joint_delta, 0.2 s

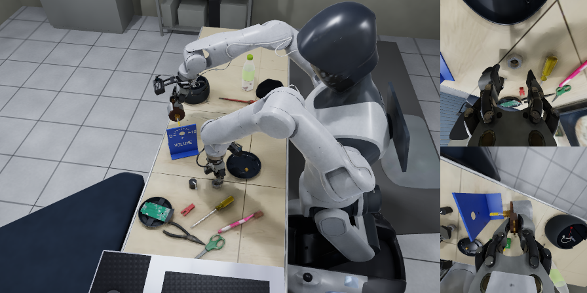R joints 45 -83 -65 -57 59 -2 52, 626 -166 188, 38 9 -92, 37 -93 6, 15. L joints -53 -97 69 -93 36 -38 15, 410 96 59, 0 0 -100, -69 72 0, 52. Camera 291 835 1122, 9 -64 -76, -99 -15 1

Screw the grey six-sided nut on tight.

R506498503486502506493485 L500500500500500500500499
